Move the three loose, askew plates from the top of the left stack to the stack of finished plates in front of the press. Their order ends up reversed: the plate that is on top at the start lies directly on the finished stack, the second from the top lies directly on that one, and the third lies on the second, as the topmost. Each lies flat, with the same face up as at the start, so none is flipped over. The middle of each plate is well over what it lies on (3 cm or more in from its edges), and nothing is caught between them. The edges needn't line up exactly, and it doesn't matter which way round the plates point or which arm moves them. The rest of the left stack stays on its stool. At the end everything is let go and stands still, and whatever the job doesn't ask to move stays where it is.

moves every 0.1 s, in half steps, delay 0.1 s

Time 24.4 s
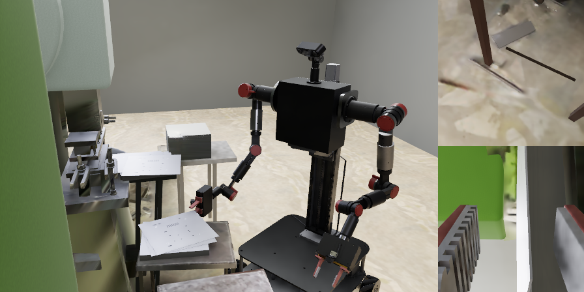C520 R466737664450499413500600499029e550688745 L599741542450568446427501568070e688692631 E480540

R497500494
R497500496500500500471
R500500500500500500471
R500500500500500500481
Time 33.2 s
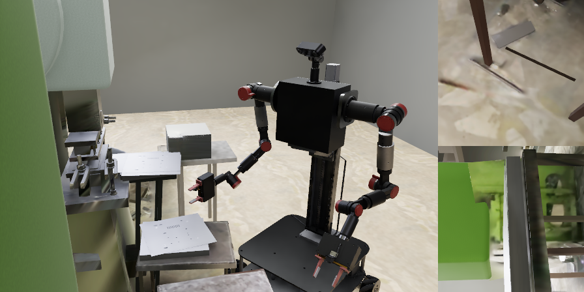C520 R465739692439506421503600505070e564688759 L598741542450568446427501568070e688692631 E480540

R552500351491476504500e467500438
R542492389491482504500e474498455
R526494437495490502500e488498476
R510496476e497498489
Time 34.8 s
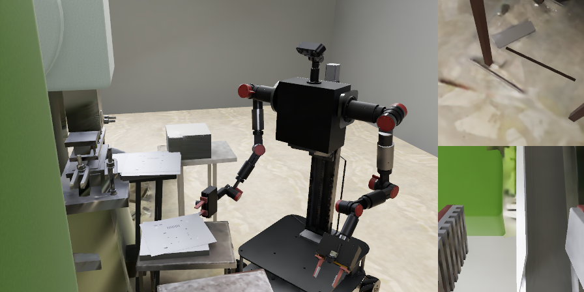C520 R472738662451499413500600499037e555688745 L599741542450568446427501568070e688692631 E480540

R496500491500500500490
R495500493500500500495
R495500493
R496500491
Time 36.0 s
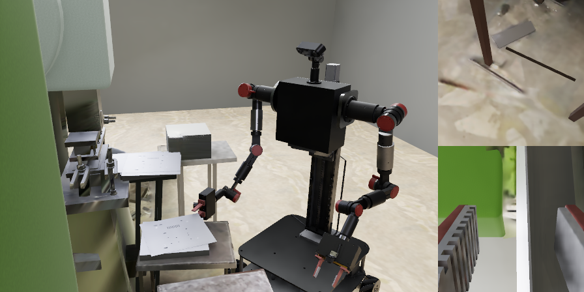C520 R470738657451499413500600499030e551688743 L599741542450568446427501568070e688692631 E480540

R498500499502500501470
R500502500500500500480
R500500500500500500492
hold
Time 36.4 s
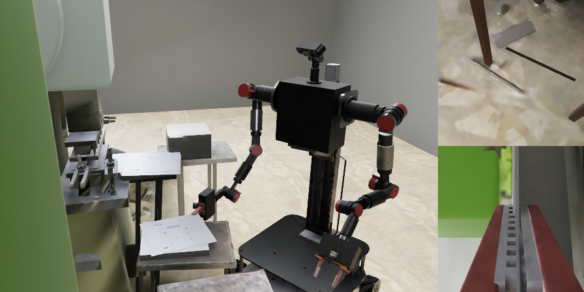C520 R469739657450501413500600501002e552687743 L599741542450568446427501568070e688692631 E480540

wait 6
R503482499
R506464501
R512434502
R514410503
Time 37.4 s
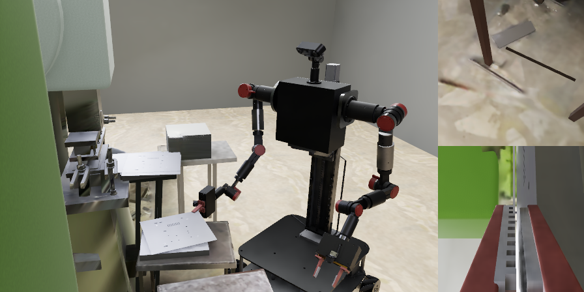C520 R470732658450502413501600502002e559686744 L599741542450568446427501568070e688692631 E480540

R517400502497500501499
R519398503
R519396503
R519400503
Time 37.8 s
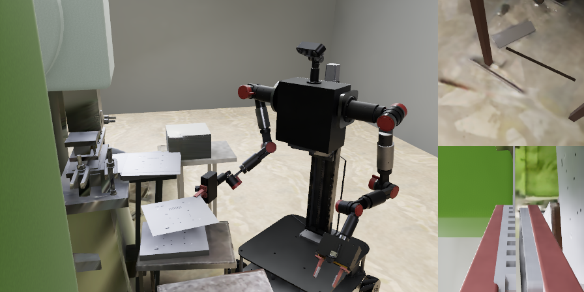C520 R473710659450501413500600501002e572684747 L599741542450568446427501568070e688692631 E480540

R516398513
R512400520497500501499
R502414544497504501499
R494422564499506502499
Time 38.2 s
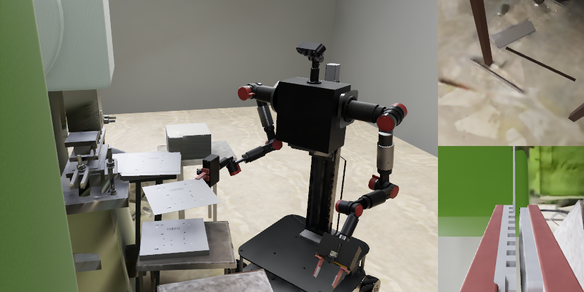C520 R475689664449499414500600499002e579681752 L599741542450568446427501568070e688692631 E480540

R488436579502506501499
R485444585502506501499
R484446586500506500499
R484444586500506500499
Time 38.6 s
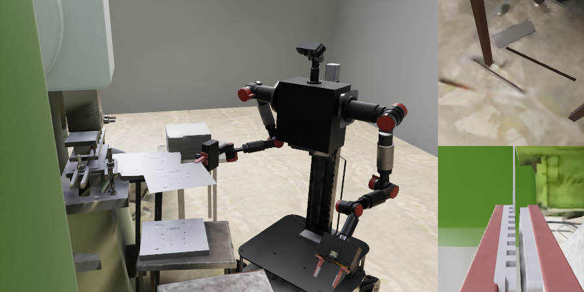C520 R472676681445500417500600500002e581681762 L599741542450568446427501568070e688692631 E480540

R483444588502506501499
R483446588500506500499
R485452576499506502499
R487460563500506500499
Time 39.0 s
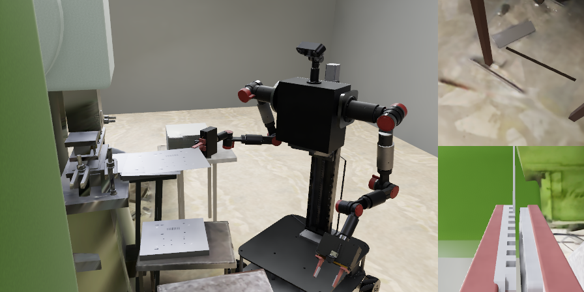C520 R468665699441500419500600500002e580681771 L599741542450568446427501568070e688692631 E480540

R493476535
R501494507
hold
hold
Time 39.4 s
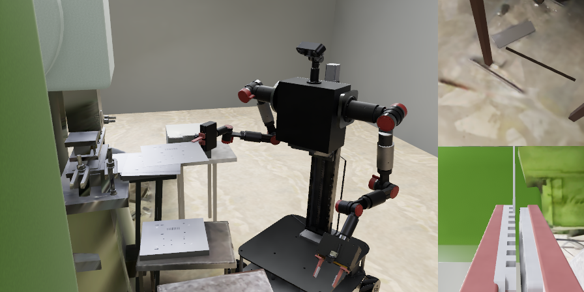C520 R468663703440500420500600501002e580681775 L598741542450568446427501568070e688692631 E480540

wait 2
R498502504e495502504
R494512511499496502499e491502518
R488526519e483504532
R482536531498496499499e480500543
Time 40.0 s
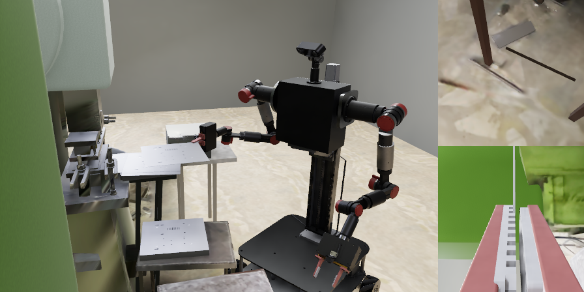C520 R466665706442499419499600500002e578681778 L599741542450568446427501568070e688692631 E480540

R473546547e473500556
R464550560e469496565
R454554575498502499499e464492569
R447552589496504498499e462488573
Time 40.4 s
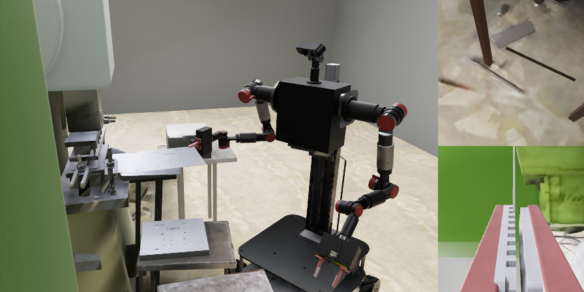C520 R458677720442498419500600498002e571680792 L599741542450568446427501568070e688692631 E480540

R439550604499508497499e460482572
R437544612501512498499e462478568
R439538608503514499499e466476561
R441530605502514501499e467476555
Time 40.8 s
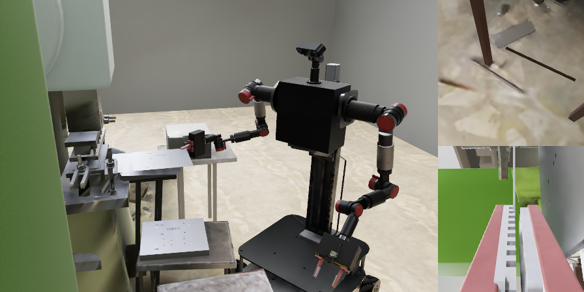C520 R446686741435499424501600499002e564677804 L599741542450568446427501568070e688692631 E480540

R449522593502514501499e471478543
R462514573503512499499e479484532
R478508543502506501499e488490519
R493502514e494496508
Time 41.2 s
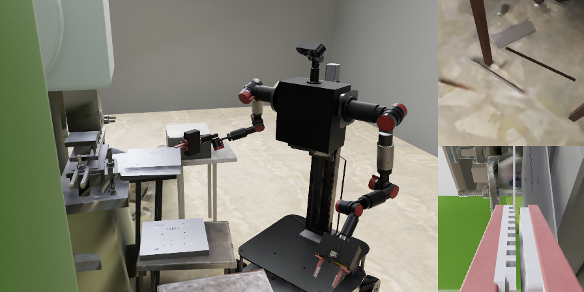C520 R438689756429500429500600500002e560673811 L599741542450568446427501568070e688692631 E480540

hold
hold
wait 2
R500510500
R500524500
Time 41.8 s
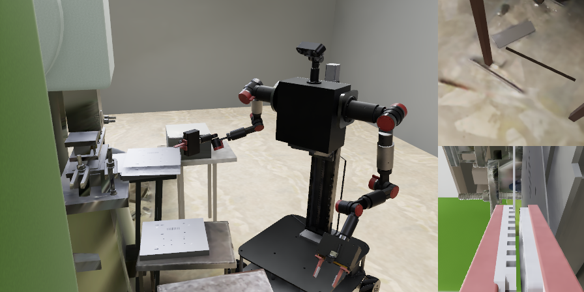C520 R438690756430500429499600500002e559673812 L599741542450568446427501568070e688692631 E480540

R501530498503500499499
R501522498
R500510500500500500540
R500504500500500500540
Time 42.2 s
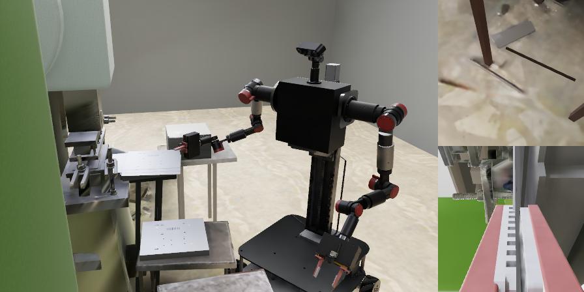C520 R438693756430500429500600500010e558674811 L598741542450568446427501568070e688692631 E480540

R500502500500500500540
R502504501502500501534
R500504500502500501522
R500502500501500498509
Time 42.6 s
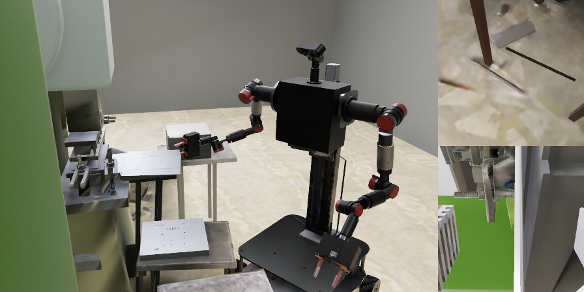C520 R438693756430499429499600500056e558674810 L598741542450568446427501568070e688692631 E480540

hold
hold
hold
R512492506500500500514
